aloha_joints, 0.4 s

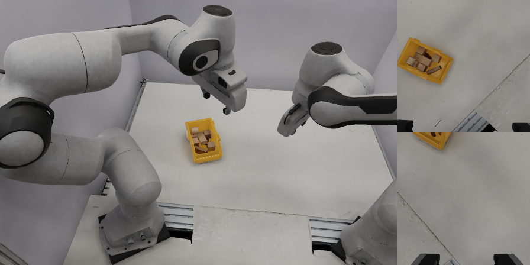R joints 0 -36 1 -157 -1 122 44, 227 -109 324, 3 0 -100, 77 -64 2, 42. L joints 8 -46 4 -152 2 107 43, 224 148 402, 1 -3 -100, -71 -71 2, 78. Camera -434 123 993, 67 8 -74, 11 -99 0
[0.131, -0.807, 0.072, -2.653, 0.039, 1.871, 0.750, 0.99, -0.006, -0.628, 0.017, -2.736, -0.012, 2.125, 0.777, 0.53]

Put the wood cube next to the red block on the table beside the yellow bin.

[0.221, -0.660, 0.113, -2.429, 0.062, 1.782, 0.716, 0.99, 0.004, -0.573, 0.020, -2.710, -0.020, 2.150, 0.760, 0.55]
